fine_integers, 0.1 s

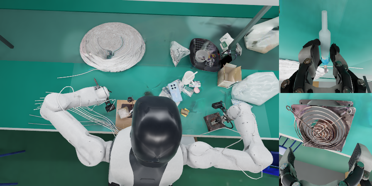R 231 -552 70, -13 12 -98, 32 -93 -16, 119. L 383 321 54, 18 11 -98, -51 86 0, 18. Camera 20 40 1330, 31 0 -95, 4 -100 1
23084,-55198,7037,-29548,-5003,1654,11884,38265,32078,5440,-7770,28289,883,1846

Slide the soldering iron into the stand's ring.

23076,-55206,7045,-29555,-5002,1646,11956,38451,32087,5952,-7737,28259,892,0
